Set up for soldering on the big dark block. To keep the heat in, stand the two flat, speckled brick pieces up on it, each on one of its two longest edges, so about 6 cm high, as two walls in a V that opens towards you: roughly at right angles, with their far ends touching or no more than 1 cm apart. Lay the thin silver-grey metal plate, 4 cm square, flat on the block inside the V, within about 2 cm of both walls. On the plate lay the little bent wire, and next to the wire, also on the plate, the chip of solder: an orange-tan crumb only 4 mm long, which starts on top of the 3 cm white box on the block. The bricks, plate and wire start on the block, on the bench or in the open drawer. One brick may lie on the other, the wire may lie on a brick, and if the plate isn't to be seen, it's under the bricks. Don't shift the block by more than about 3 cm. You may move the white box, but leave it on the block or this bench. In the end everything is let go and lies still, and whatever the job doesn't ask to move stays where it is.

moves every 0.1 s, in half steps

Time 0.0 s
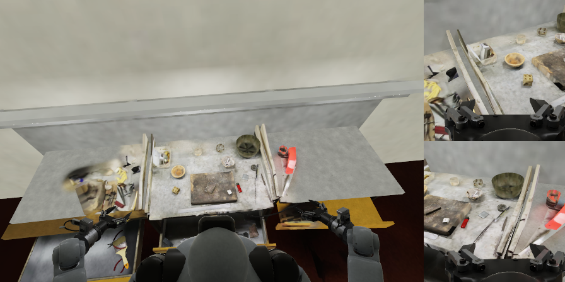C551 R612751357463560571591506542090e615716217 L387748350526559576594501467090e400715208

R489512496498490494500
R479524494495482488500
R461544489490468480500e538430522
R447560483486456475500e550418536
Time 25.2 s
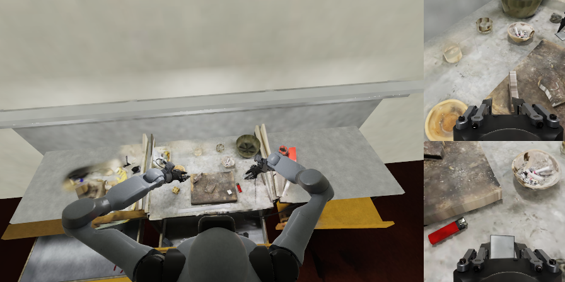C551 R554812428451586514529501596040e610691348 L460780417547574548571500430034e375687315

R501502499500500500504
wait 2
R504482496
R507462496
R478446493500506500500
R446442487501512501500
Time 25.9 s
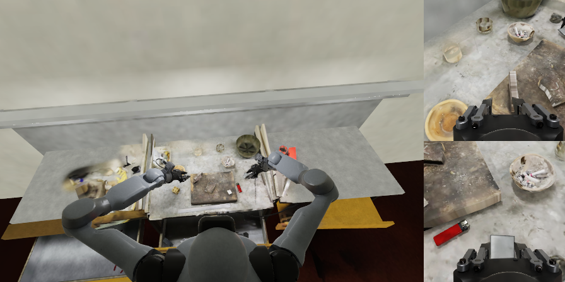C551 R553807427453587516533501594040e612687346 L460780417547574548571500430034e375687315

R403450471500516503500
R381458469500518503500
R364462461500518503500
R361462460501520501500
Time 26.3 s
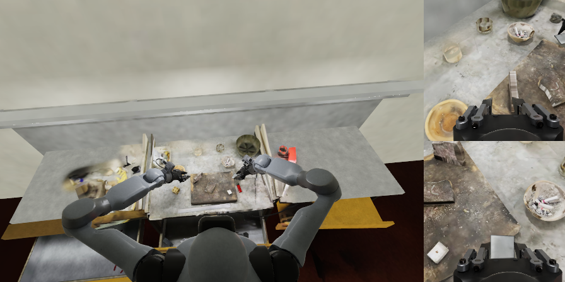C551 R533800422457587524549500587040e612683346 L460780417547574548571500430034e375687315

R359462459500518503500
R361462458500518503500
R365466459500520503500
R362466456500518503500
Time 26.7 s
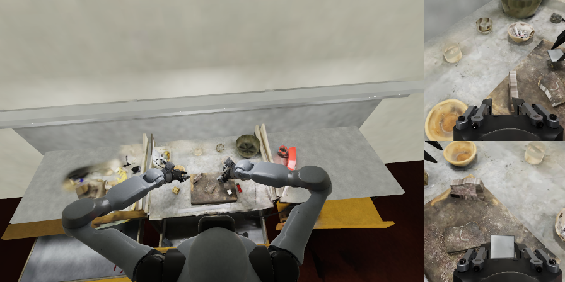C551 R507794415461587531563500578040e605684351 L460780417547574548571500430034e375687315

R376474463500516503500e424480544
R388482471500516503500e415476543
R421504492501510499500
R435522502501504499500
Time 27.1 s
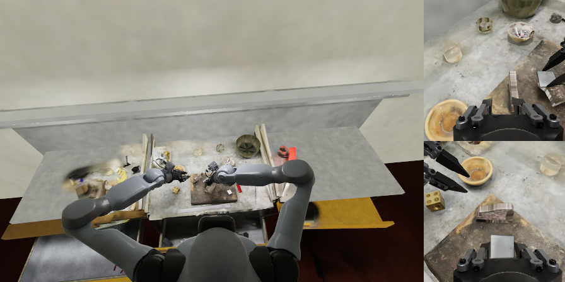C551 R488793411464586535570500572040e590683358 L460780417547574548571500430034e375687315

R456540517
R463546522
R477540523e462516515
R484530515e470508511
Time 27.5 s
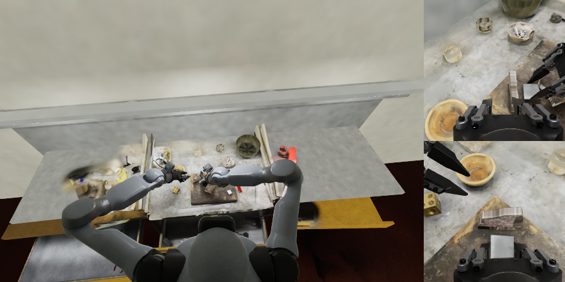C551 R482802414464586535570500571040e582688362 L460780417547574548571500430034e375687315

R492512509
R496502504
R496498501
R496498501
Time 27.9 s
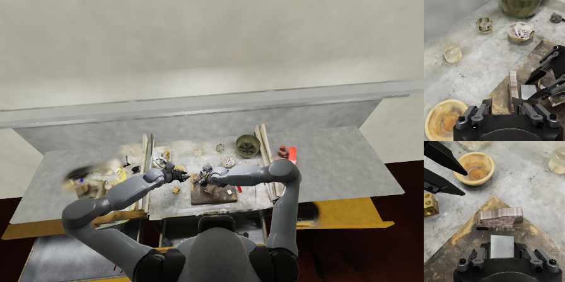C551 R482803415464586535570500571040e581688363 L460780417547574548571500430034e375687315

R497498503
hold
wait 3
R496500498
R495502497
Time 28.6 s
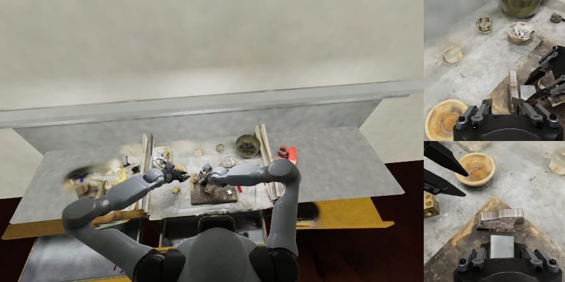C551 R481803415464586535570500571040e580688363 L460780417547574548571500430034e375687315

R495504497
R496506498
R496506498
R500506500
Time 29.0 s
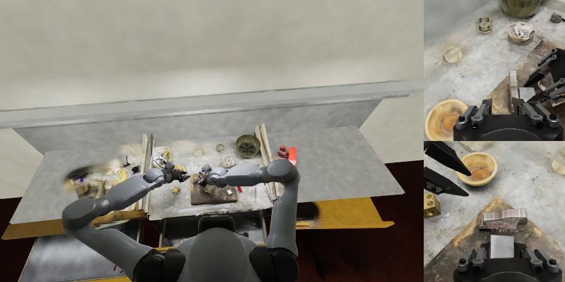C551 R480804414464586535570500571040e580689363 L460780417547574548571500430034e375687315

R500506500
R501506501
R501506499
R501506499
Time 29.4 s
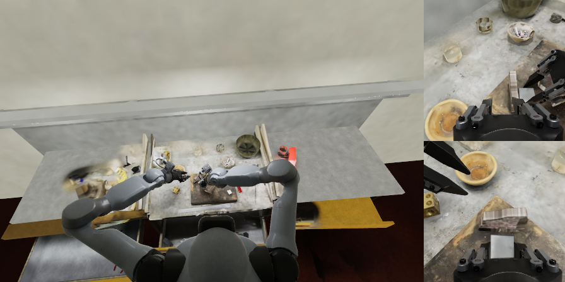C551 R480805414464586535570500571040e579689363 L460780417547574548571500430034e375687315

R501506499
R500508500
R500508500
R501508499
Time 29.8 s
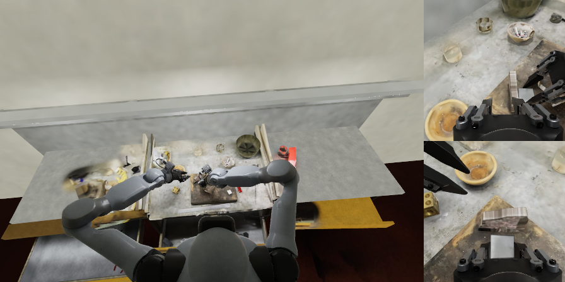C551 R480805415464586536570500571040e579690363 L460780417547574548571500430034e375687315

R500500500
hold
R501498499
hold
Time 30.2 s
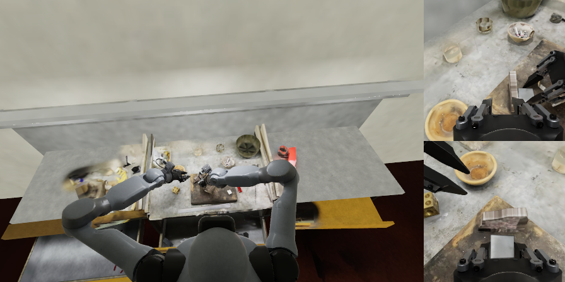C551 R480805415464586535570500571040e579690363 L460780417547574548571500430034e375687315

hold
R500498500500500500514
R500498500500500500509
R507482493500500500506
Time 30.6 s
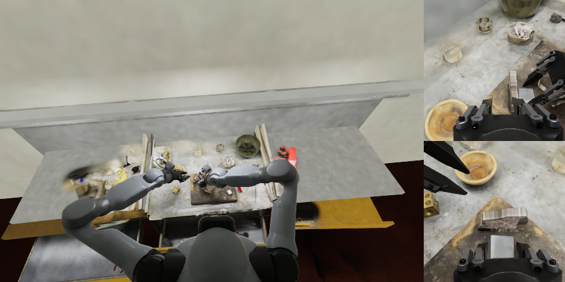C551 R480805414464586535570500571049e580689363 L460780417547574548571500430034e375687315

R514466485
R530440476
R539424466
R543436467501476501500
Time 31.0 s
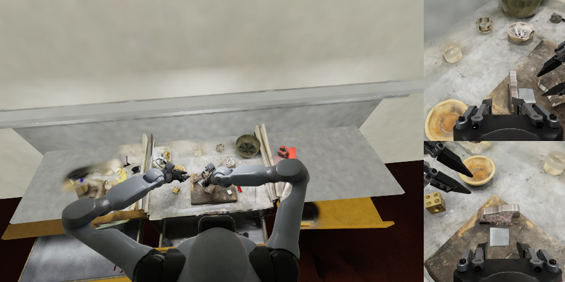C551 R486794409462586534568500574049e588681359 L460780417547574548571500430034e375687315

R543458467501452501500
R555482478499450499500e537446470
R554488482499454499500e518446476
R546492494502460496500
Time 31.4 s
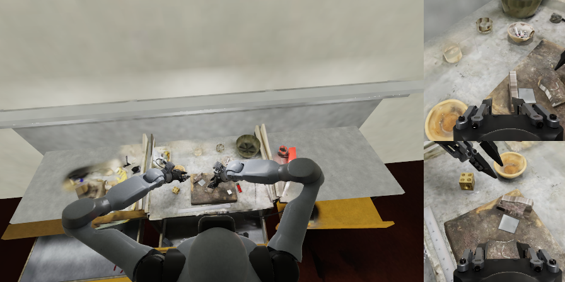C551 R494789403453586518537501593049e595673354 L460780417547574548571500430034e375687315

R537498497500464497500
R517514498500474500500
R508532503501484499500
R496538498500492500500
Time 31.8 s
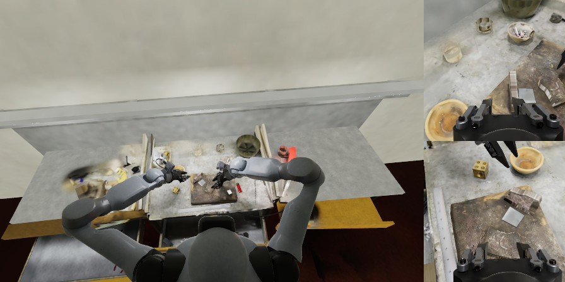C551 R497792403451586510521500598049e594672354 L460780417547574548571500430034e375687315

R490532501
R493518501
R496506501
hold
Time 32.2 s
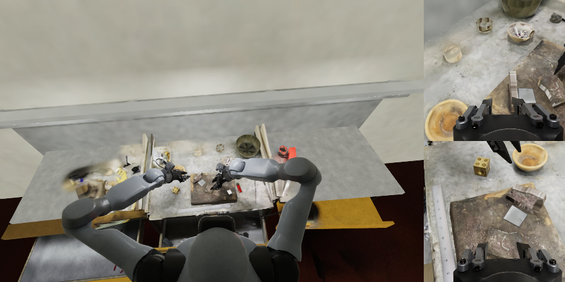C551 R496796403451586510520501598049e593674356 L460780417547574548571500430034e375687315

hold
R498504504500502500494
R497508503500502500494
R499510501500502500487
R497510500500504500487
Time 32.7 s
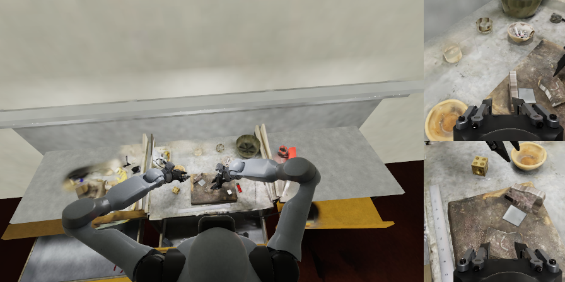C551 R496797403451586511522500598039e592675356 L460780417547574548571500430034e375687315

R497506500500504500487
R496506498500502500491
R496508498500502500494
R496510498
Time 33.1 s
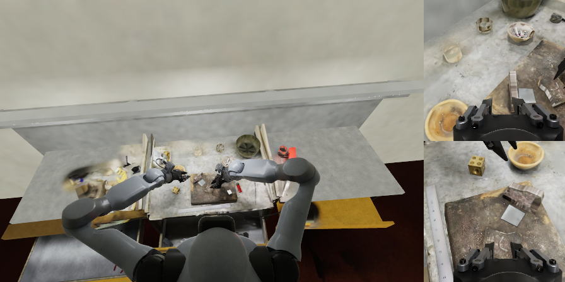C551 R495798404451586512524500597027e592676356 L460780417547574548571500430034e375687315

R499508499
R499508501500502500500
R497508503500504500500
R497508500
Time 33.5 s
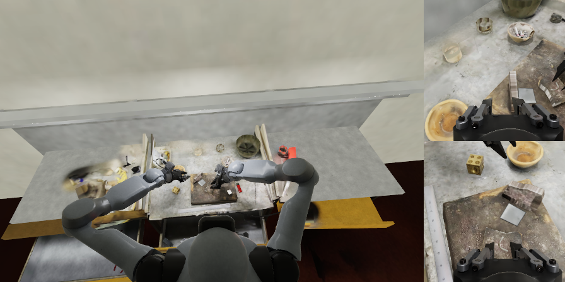C551 R495800404451586513525500597027e592677357 L460780417547574548571500430034e375687315

R497506500
R499506501
R500506500
R500506500
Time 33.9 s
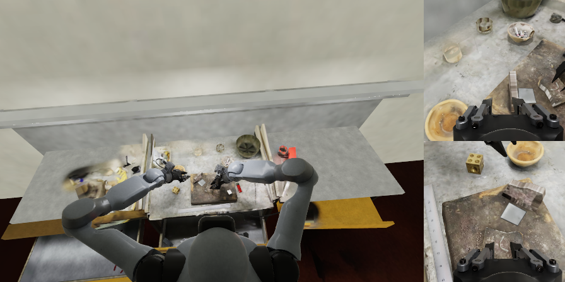C551 R494801404451586513525500597027e591678357 L460780417547574548571500430034e375687315

R500506500
R500506500
R500506500
R500506500
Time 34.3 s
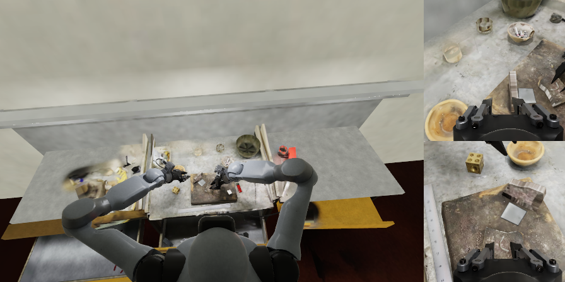C551 R494801404451586513526500597027e591678357 L460780417547574548571500430034e375687315

R500508500
R503508500
R503508500
R503510500
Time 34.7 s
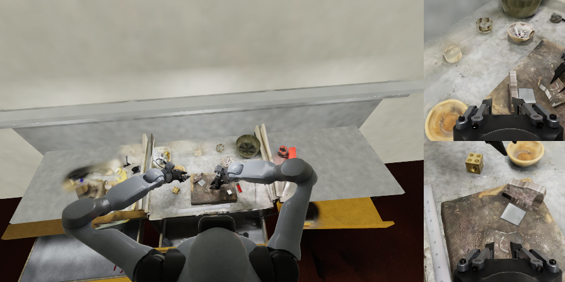C551 R494802404451586513525500597027e591679358 L460780417547574548571500430034e375687315

R500500500
hold
hold
hold
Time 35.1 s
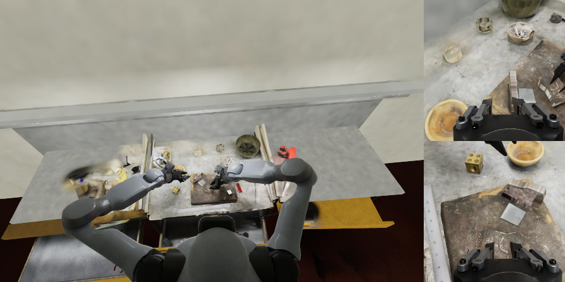C551 R494802404451586513525500597027e591679358 L460780417547574548571500430034e375687315

hold
R500502500500500500495
R500504500500500500495
R500504500500500500490
R500504500500500500490
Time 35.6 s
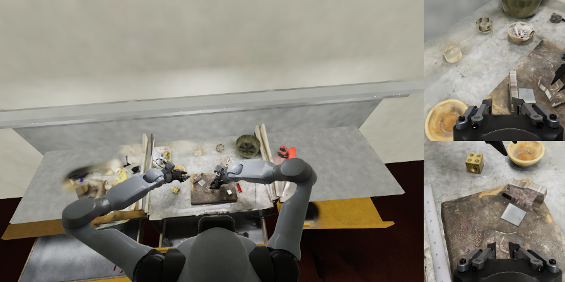C551 R494802404451586513525500597019e590679358 L460780417547574548571500430034e375687315

R501504501501500501490
R501504501501500501492
R503504500500500500493
R504502499499500499494
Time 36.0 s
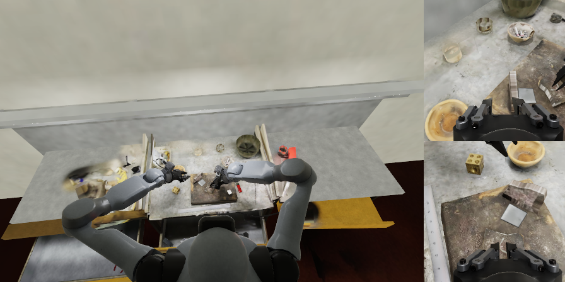C551 R493802404450586513525500597012e591679358 L460780417547574548571500430034e375687315

R504502499500500500495
R504502499500500500495
R503502500500500500505
R503502500
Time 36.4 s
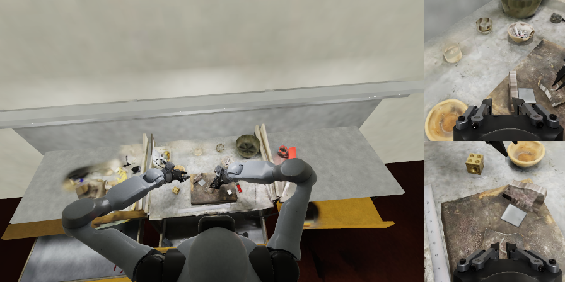C551 R493802404450586513525500597012e591679358 L460780417547574548571500430034e375687315

R503502500
R503502500
R503502500
R503502500
R503502500
R503502500
R503502500
hold
R507486499
R510468499
R492444512
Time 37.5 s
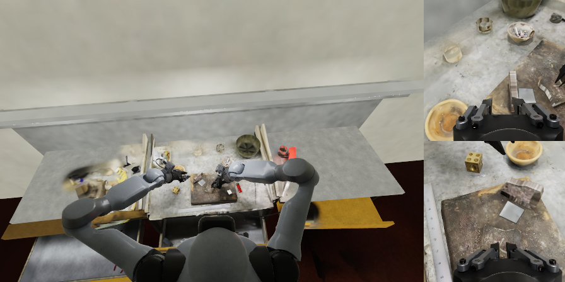C551 R496799404451587513526500597012e591677357 L460780417547574548571500430034e375687315

R470432527499500501500
R451448544
R442470552
R444504536
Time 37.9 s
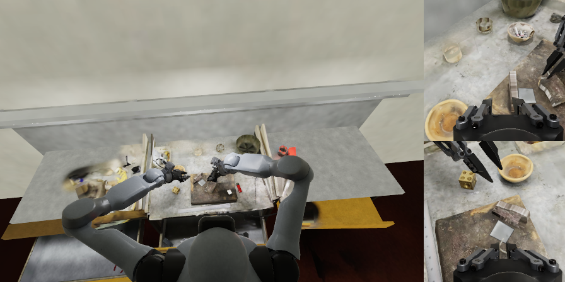C551 R488793412452587512526501597012e585675359 L460780417547574548571500430034e375687315

R452526524
R460540512
R461540510
R468532507
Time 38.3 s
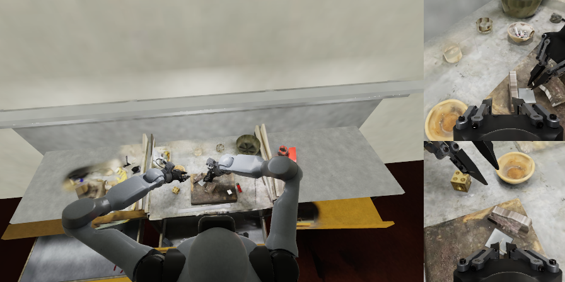C551 R482801414452587512526501597012e578681362 L460780417547574548571500430034e375687315

R471522504
R481506503
R486496502
R489490502
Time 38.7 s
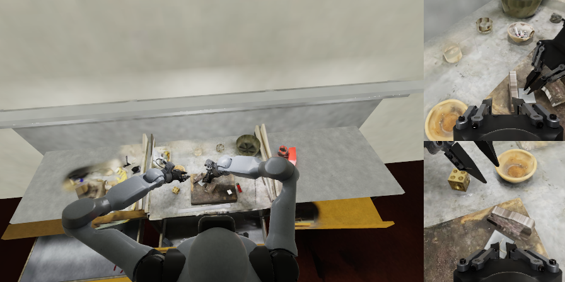C551 R481804415452587512526501597012e576684363 L460780417547574548571500430034e375687315

R489492499
R487492498
R487492498
R487492498
R487492498
R490494498
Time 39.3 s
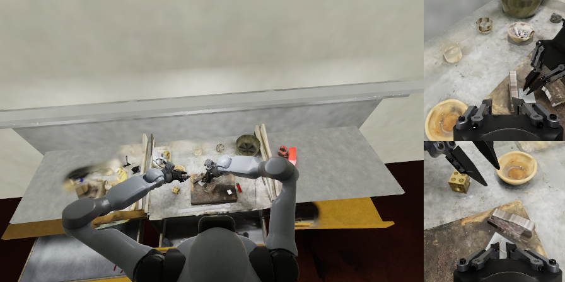C551 R480803415451586512526501597012e576684363 L460780417547574548571500430034e375687315

R494496500
R499496501
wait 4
R500502497
R500504494
